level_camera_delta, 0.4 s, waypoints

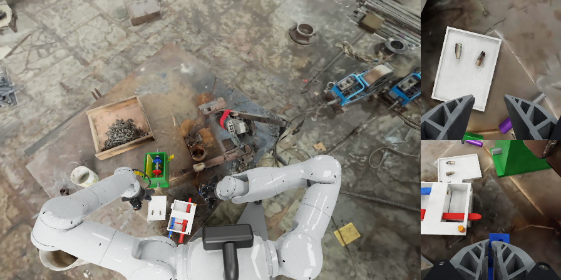R -39 1077 210, -53 84 11, 19 0 98, 5. L -330 1145 182, 9 98 -16, -97 4 -25, 33. Camera 1213, -1 91 41, 100 1 0

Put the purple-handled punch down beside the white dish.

R500500500500500500495 L466505529501566504501
